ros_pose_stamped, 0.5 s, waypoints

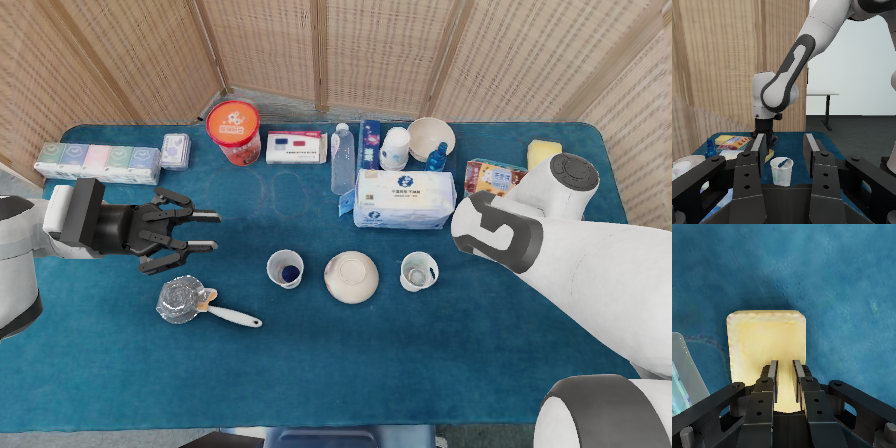R 564 -287 43, 1 0 -100, -94 35 -1, 14. L 424 230 311, 11 -99 0, -99 -11 0, 34. Camera 249 16 858, 36 4 -93, 13 -99 1
right_pose: {position: {x: 0.5642, y: -0.2870, z: 0.0435}, orientation: {x: -0.572, y: 0.820, z: -0.005, w: 0.005}}
right_gripper: {position: 0.0142}
left_pose: {position: {x: 0.4238, y: 0.2303, z: 0.3112}, orientation: {x: 0.526, y: -0.470, z: 0.527, w: 0.473}}
left_gripper: {position: 0.0343}

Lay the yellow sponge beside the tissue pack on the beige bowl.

right_pose: {position: {x: 0.5254, y: -0.2812, z: 0.0415}, orientation: {x: -0.574, y: 0.819, z: 0.001, w: -0.003}}
right_gripper: {position: 0.0144}
left_pose: {position: {x: 0.4235, y: 0.2302, z: 0.3114}, orientation: {x: 0.526, y: -0.470, z: 0.527, w: 0.473}}
left_gripper: {position: 0.0345}
